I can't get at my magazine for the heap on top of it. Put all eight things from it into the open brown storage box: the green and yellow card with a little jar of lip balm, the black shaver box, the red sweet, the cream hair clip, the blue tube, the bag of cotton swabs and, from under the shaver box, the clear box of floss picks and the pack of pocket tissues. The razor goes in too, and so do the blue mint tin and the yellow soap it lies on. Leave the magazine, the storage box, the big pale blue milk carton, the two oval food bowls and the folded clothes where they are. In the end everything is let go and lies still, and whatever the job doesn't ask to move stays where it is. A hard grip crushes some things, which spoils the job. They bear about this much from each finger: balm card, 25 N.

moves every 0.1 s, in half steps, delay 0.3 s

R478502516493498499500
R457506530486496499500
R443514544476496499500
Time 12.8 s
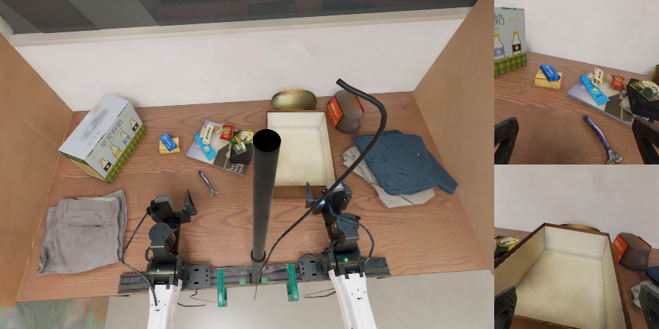C562 R556706341488507599599489513095 L435713332492515599597480511094

R449500549474502500500
R454476550482504501500
R448468554482504501500
R443468557480502503500
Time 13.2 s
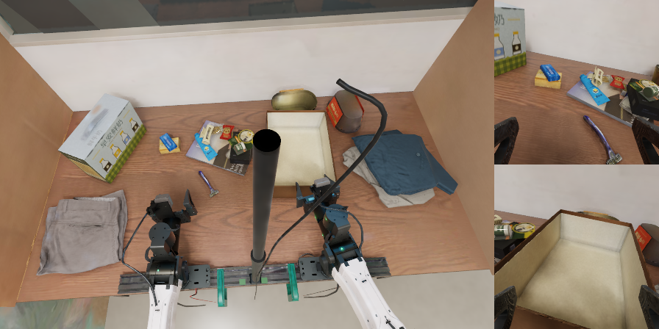C562 R547712345480520596597488523095 L435713332492515599597480511094

R446468554482500504500
R443474554480498503500
R436480554476496502500
R438472551480496503500
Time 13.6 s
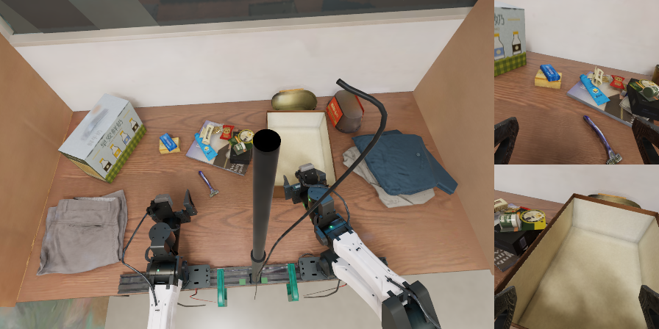C562 R537713352479537590596490527095 L435713332492515599597480511094

R434472550480494503500
R427476552479490501500
R430476547480490503500
R426476549480488503490
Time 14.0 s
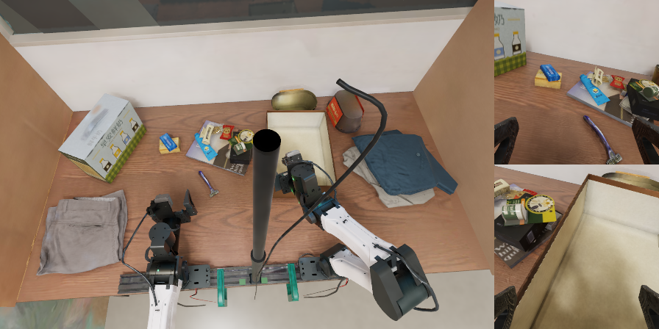C562 R530715358479552583595491530095 L435713332492515599597480511094

R420478552476486502490
R425478548480486503495
R422482548480486503490
R418484550478486498490
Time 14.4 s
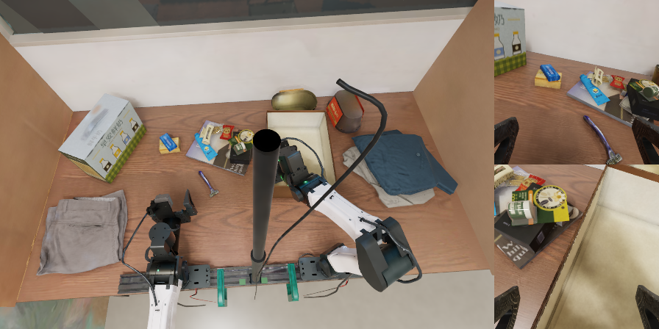C562 R520716366479567571593492535088 L435713332492515599597480511094

R419484549480486500495
R418488550482486501491
R422492548483488499492
R423496547486488499500
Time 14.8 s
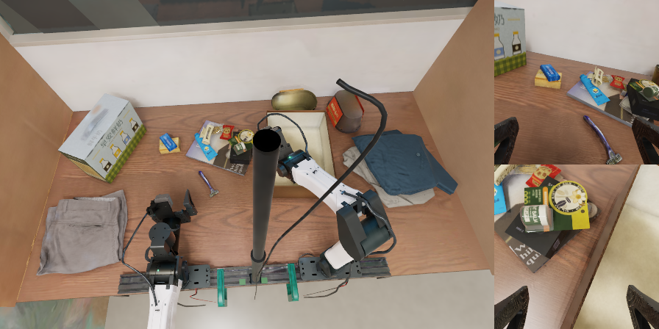C562 R510717373478579558591495542076 L435713332492515599597480511094

R436496537487488500500
R450500529492490501500
R459504527494490501500
R464508520494490501500
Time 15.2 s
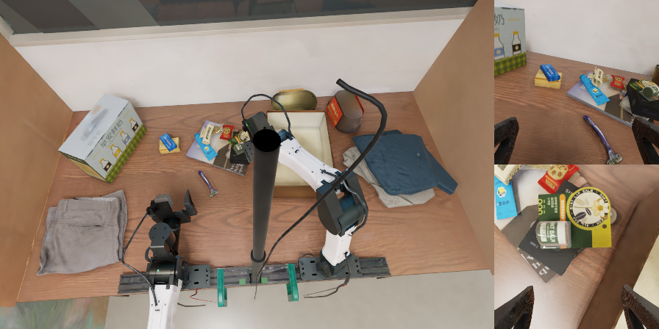C562 R501719380478586546588497547068 L435713332492515599597480511094

R469510517494492501500
R472506514497492500500
R473502515497492500500
R473502515497492500500
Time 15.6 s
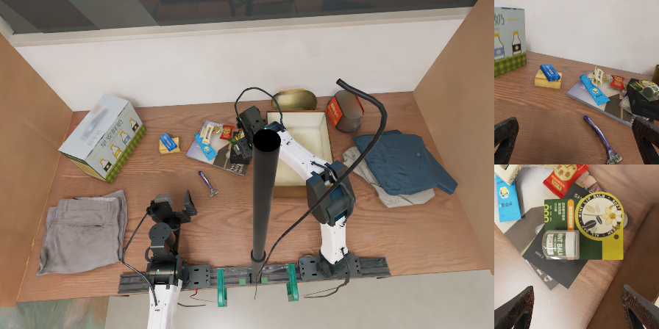C562 R497721383478589541587499549068 L435713332492515599597480511094

R473504515499492502500
R475504513499494502500
R480498510499494502500
R481494508
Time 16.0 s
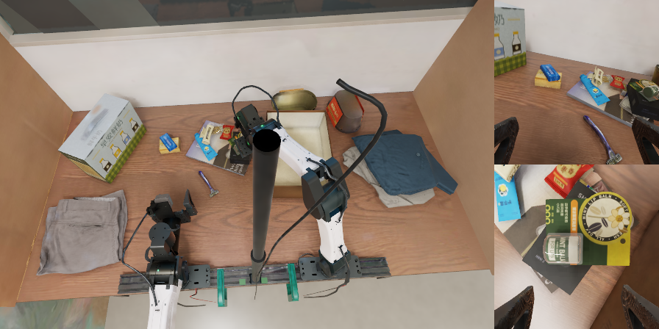C562 R495724384479590538587500550068 L435713332492515599597480511094

R482492507503494502500
R482492507
R482492507
R484494508
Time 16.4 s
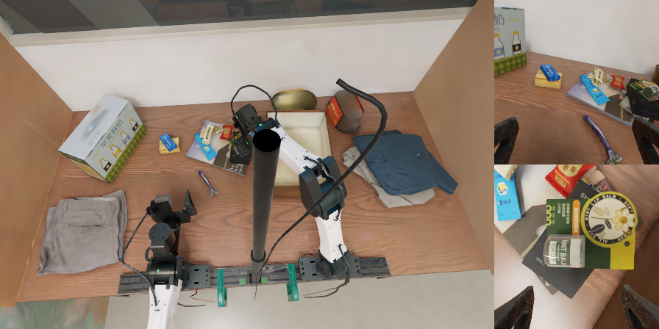C562 R495725384479591536586500551068 L435713332492515599597480511094

R489496504
R494500501
hold
hold
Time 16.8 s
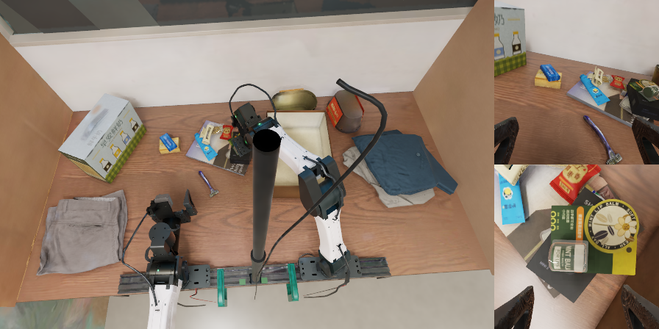C562 R493724385477590537585500552068 L435713332492515599597480511094

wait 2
R489518504500506500500
R481536505500510500500
R482538504498510499500
R491538505498510499500
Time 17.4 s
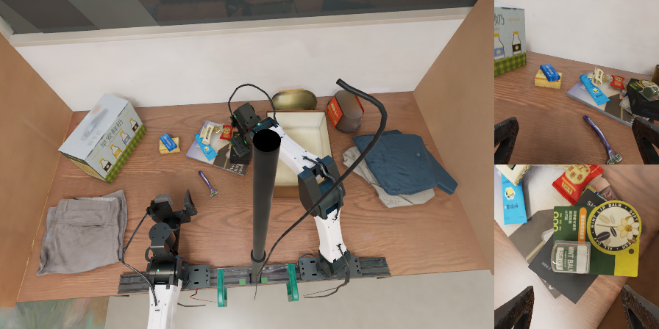C562 R493724385477590536585500553068 L435713332492515599597480511094

R500530513501510498500
R505526516501510498500
R507526513500508497500
R507522513501508496500
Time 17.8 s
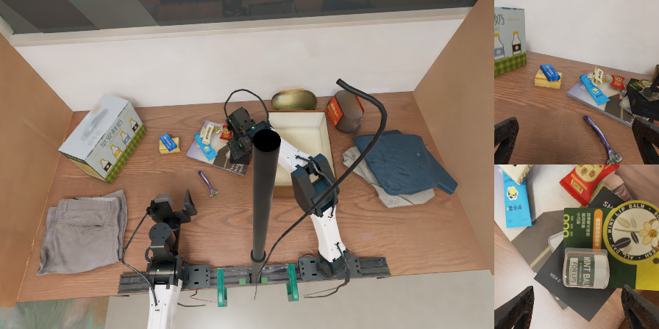C562 R488730386476590536585502552068 L435713332492515599597480511094

R505516516502508497500
R503508520504508498500
R503502520504506498500
R503500520504506498500
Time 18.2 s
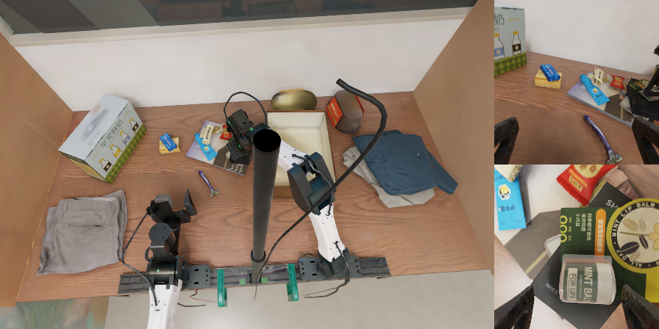C562 R487734387477591535586502552068 L435713332492515599597480511094

R505500516504506498495
R507502511502506497495
R511500509502506497495
R509500507502506497495
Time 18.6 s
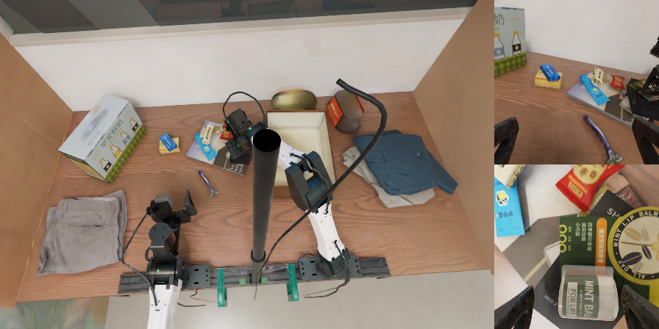C562 R486735388477590536586502551067 L435713332492515599597480511094

R509500507502506497495
R509498507502506497495
R509500507501506498495
R506500505501504498495
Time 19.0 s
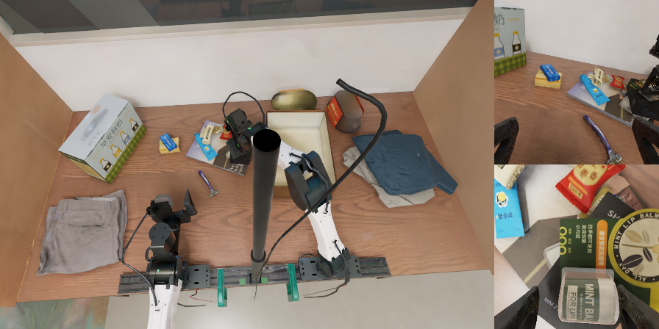C562 R486736389477590536586502551060 L435713332492515599597480511094

R506500502500504500495
R506500502500502500495
R504502501500502500495
R502502501500500500495
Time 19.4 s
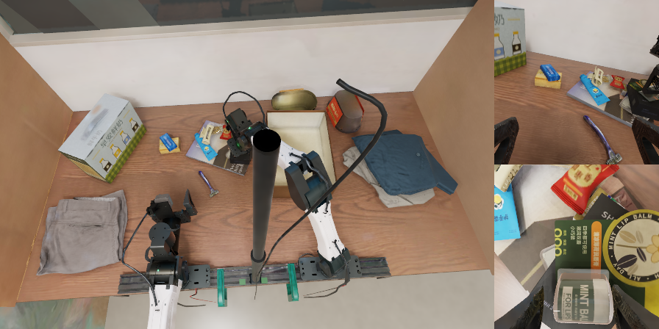C562 R487735389478590537587501550052 L435713332492515599597480511094

R500500500500500500495
R500500500500500500495
R500502500500500500495
R500500500500500500495
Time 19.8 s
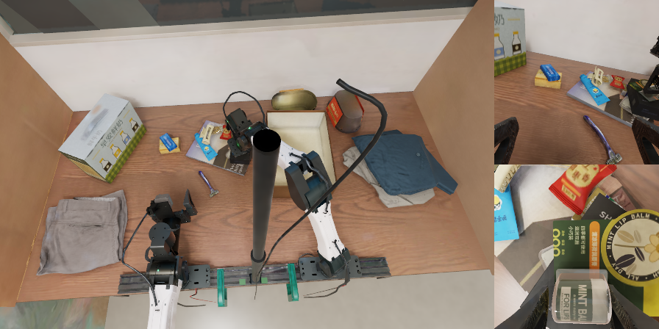C562 R487735390479590537587500549045 L435713332492515599597480511094

R501502498500500500495
R498500499500500500495
R500502497500500500495
hold
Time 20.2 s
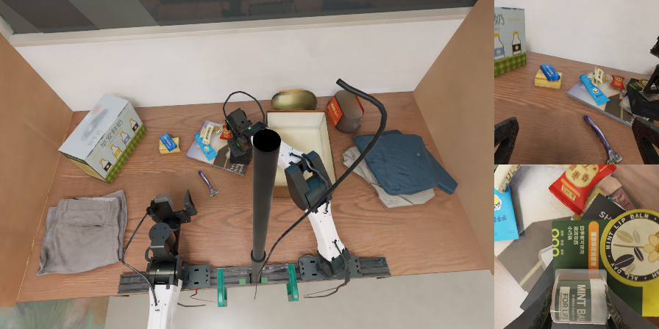C562 R487735390479590537587500549038 L435713332492515599597480511094

hold
hold
hold
hold
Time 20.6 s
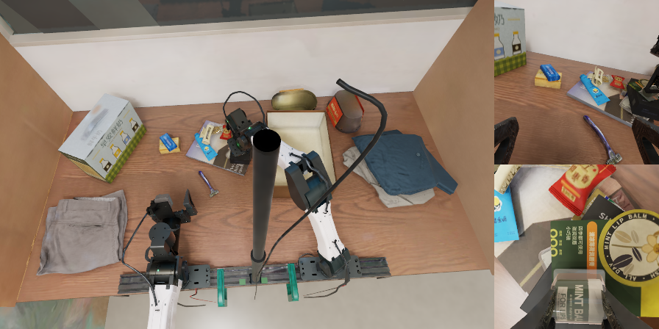C562 R487735390478590538587500549033 L435713332492515599597480511094

R502502497
R502502497
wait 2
R498484503498500499495
R494468508498500499495
R491430511502502504495
R487402517508506509495
R504372518516514515495
R518348519523520523495
R545358520524522524508
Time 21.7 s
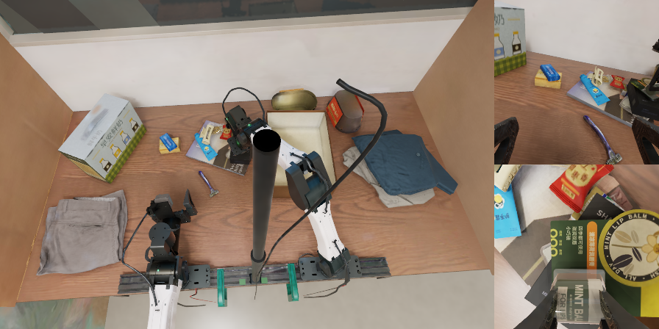C562 R487733389480591535587500549030 L435713332492515599597480511094

R568374523526522522500
R590412524519522517500
R567454514510516510500
R563478511507514508500
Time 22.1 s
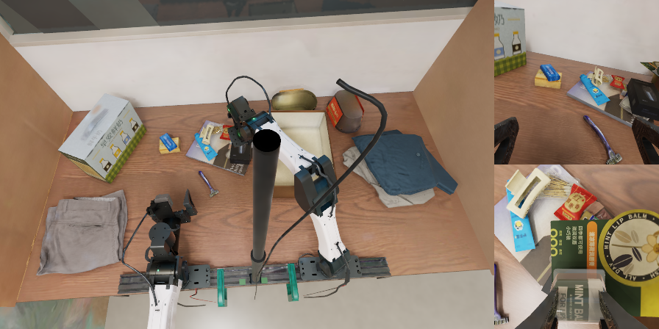C562 R489716391476586545591504542030 L435713332492515599597480511094

R565486510508512509500
R583484514509516512500
R569474513507512511500
R561478512505510509500
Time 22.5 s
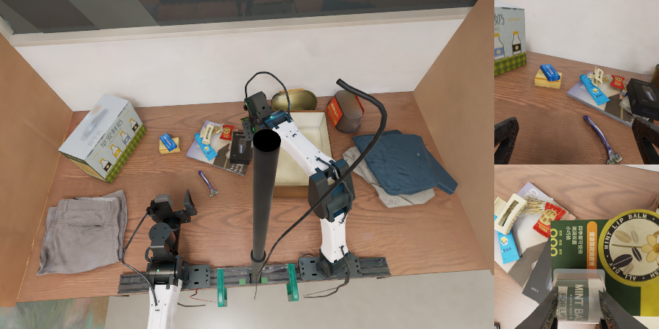C562 R501712394477583551594506533030 L435713332492515599597480511094

R559484512505510509500
R573494513503512510500
R557488511503510510500
R551492512501510508500
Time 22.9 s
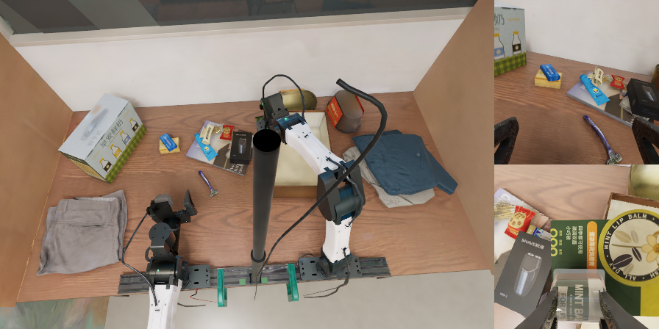C562 R514714397481582555597507524030 L435713332492515599597480511094

R549500515500508510500
R561512519497512508500
R547508514497508508500
R531532516492508507500
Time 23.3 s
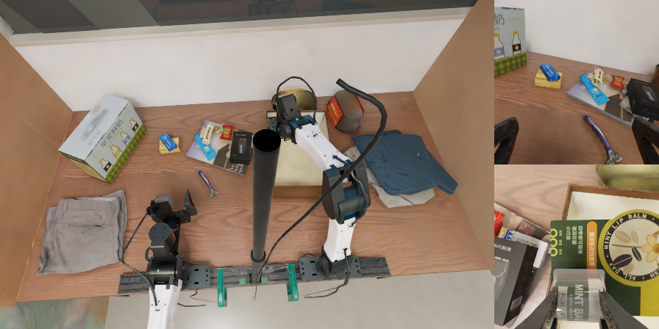C562 R524718399484582555598509516030 L435713332492515599597480511094

R519560517488508506500
R526582522482512507500
R522560517486510505500
R507552521488508506500
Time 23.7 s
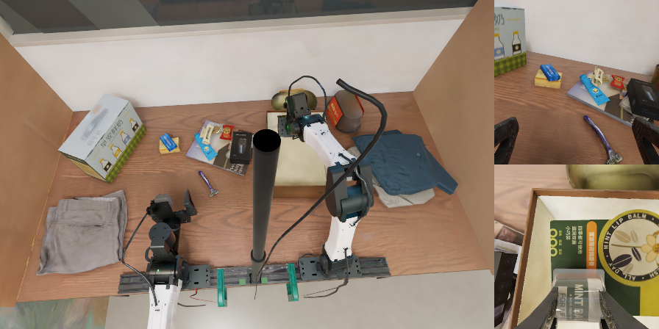C562 R533721401487583554599510509030 L435713332492515599597480511094

R492544524491506505500
R486548527491506505500
R487532523494504505500
R482518524
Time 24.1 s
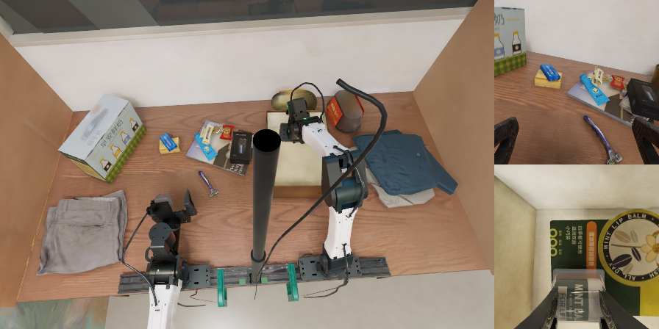C562 R536734402490588546599510502030 L435713332492515599597480511094

R480508525504500505500
R480510525505500504500
R479510524505498504500
R477506523505498504500
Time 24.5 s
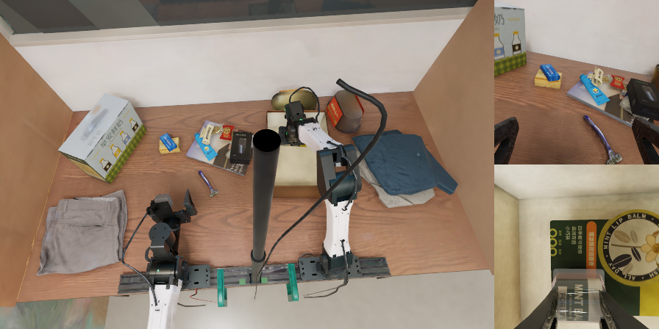C562 R536743403491591541599510498030 L435713332492515599597480511094

R480498520505498504500
R480498520505498504500
R480498523508496503500
R478502521506496502500
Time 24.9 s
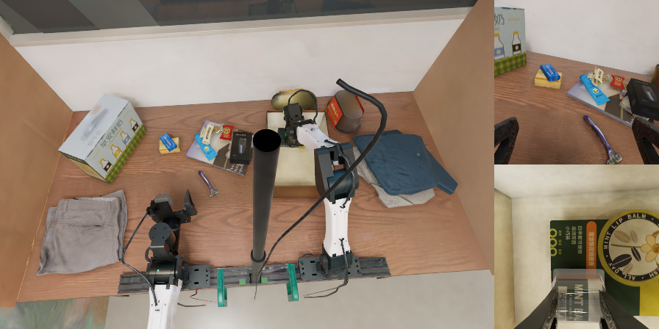C562 R535747404491591540599511497030 L435713332492515599597480511094

R479506517
R482502514
R483496515
R485490516
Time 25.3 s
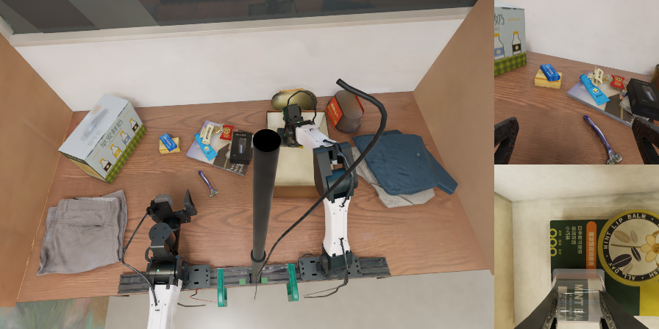C562 R534749405491591541599511498030 L435713332492515599597480511094

R485490516
R485490516
R487490513
R491490511
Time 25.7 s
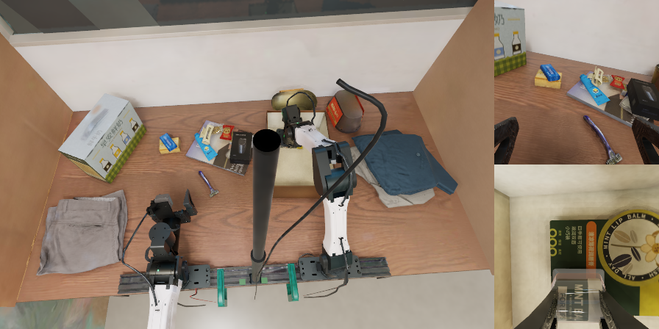C562 R534750405491591541599511498030 L435713332492515599597480511094

R495494506
R498498503
hold
hold
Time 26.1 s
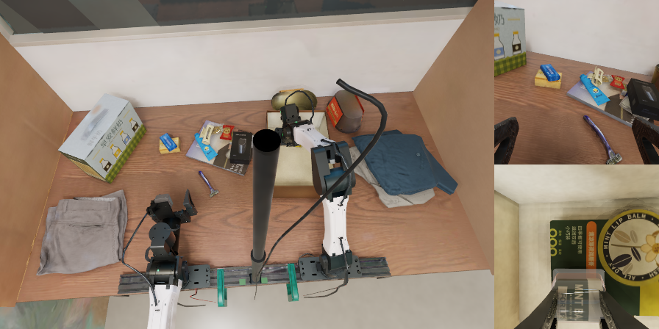C562 R532749407490590542599512499030 L435713332492515599597480511094

R500500500499500502523
R500498500502500501523
R498500499499500502512
R500502497
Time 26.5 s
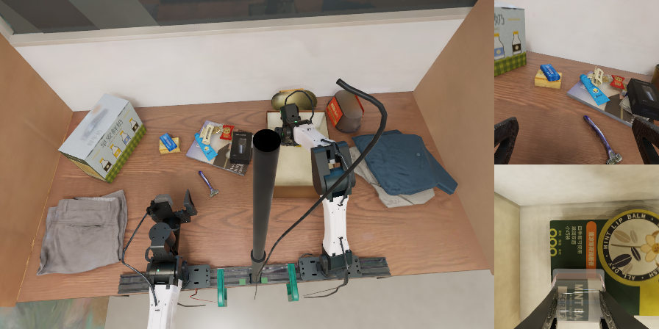C562 R532749407490590543599512499035 L435713332492515599597480511094

R501502496
R501502496
R501504496
R501502496
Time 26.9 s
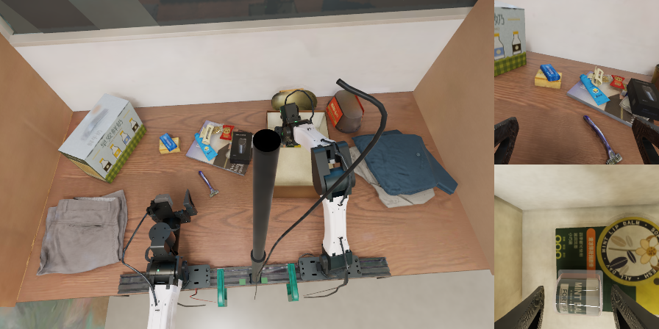C562 R532748408490589543599512499052 L435713332492515599597480511094

hold
hold
hold
hold
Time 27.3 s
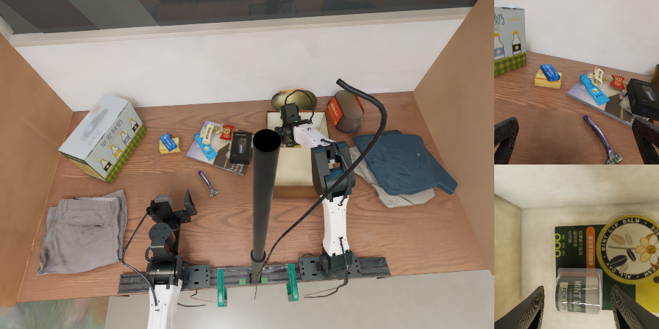C562 R532748407490590543599512499052 L435713332492515599597480511094

R503476492
R507450485
R510408480
R512360481512502501500
R502326484520502500500
R498358499522502502500
R493368489518504499500
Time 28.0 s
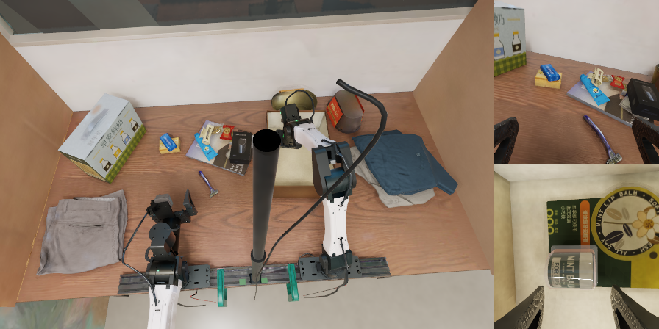C562 R534747401491593535599510498052 L435713332492515599597480511094

R468388470511504496500
R445382457512506491500
R425390470518506493500
R427412477519508495500
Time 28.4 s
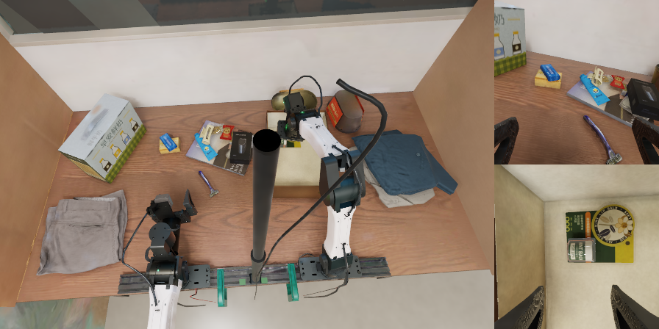C562 R533728398491592538599511498052 L435713332492515599597480511094

R438438479518512493500
R440458479513514493516
R435464483513514493516
R433474486513514493508
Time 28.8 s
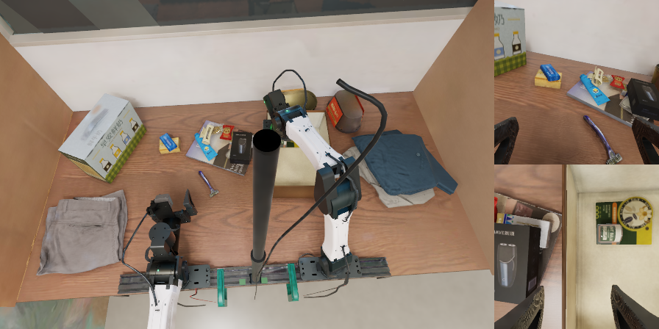C562 R520717392492591540600509500052 L435713332492515599597480511094

R461492495509512492500
R461508495506512492515
R455512496506512492515
R438512492509512492507
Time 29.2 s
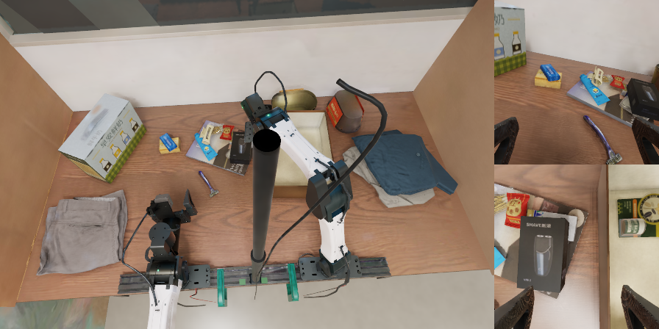C562 R505712386495590544600507498068 L435713332492515599597480511094

R454508495508508493500
R465522503508510493511
R471532511509510492511
R472542514509510492506
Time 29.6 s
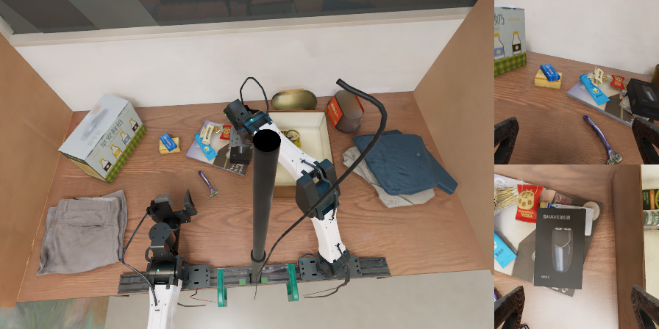C562 R495716384498590544600504496082 L435713332492515599597480511094

R473536509509506492500
R485526513509506495500
R496516522511506496500
R503516525511506496500
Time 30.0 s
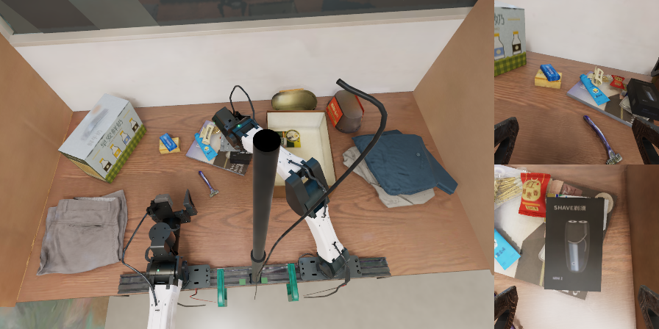C562 R489723383502590543600501493093 L435713332492515599597480511094

R505518519508506496500
R508518516506504495500
R512520514506504495500
R513524513505504494500
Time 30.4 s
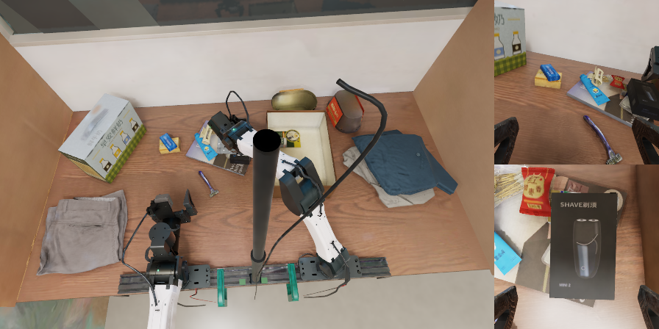C562 R487727384502589545600502492093 L435713332492515599597480511094

R518530509503504490500
R519534507503504490500
R519530507503504490500
R519524505502504491500
